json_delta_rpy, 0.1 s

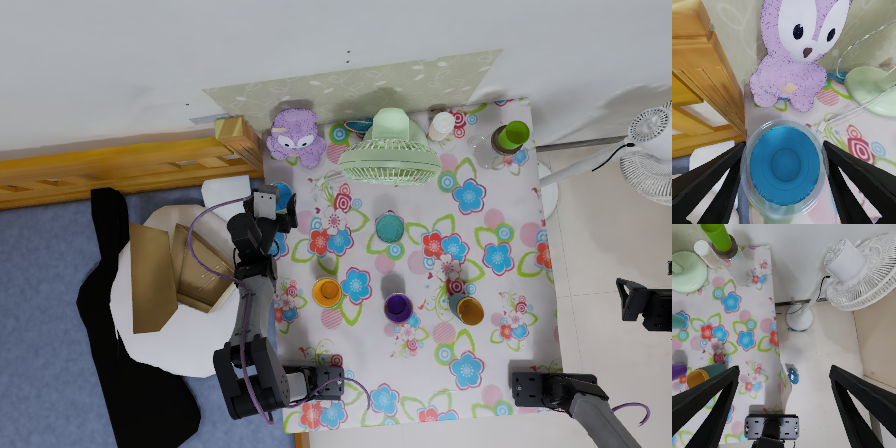R 276 -352 317, 50 -1 -87, 1 -100 2, 90. L 471 377 94, 82 -16 -56, -14 -99 8, 77. Camera 329 162 1057, 7 7 -99, 1 -100 -7

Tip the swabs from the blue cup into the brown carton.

{"left": {"position": {"x": 0.3, "y": -1.0, "z": -2.3}, "grip": 0.84}}
